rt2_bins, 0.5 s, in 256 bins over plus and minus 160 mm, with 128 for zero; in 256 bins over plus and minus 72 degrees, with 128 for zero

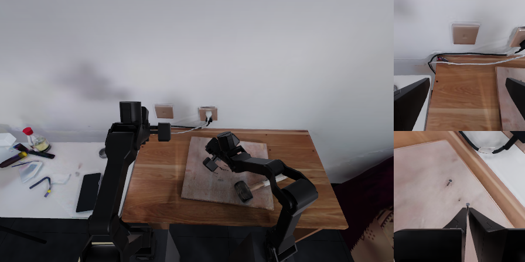R 414 -36 54, 70 25 -66, 63 -66 42, 1. L 348 235 276, 76 0 -66, 0 -100 0, 86. Camera -118 47 838, 63 1 -77, 2 -100 0

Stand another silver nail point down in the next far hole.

0 142 137 119 176 128 107 255 128 128 128 128 128 128 0
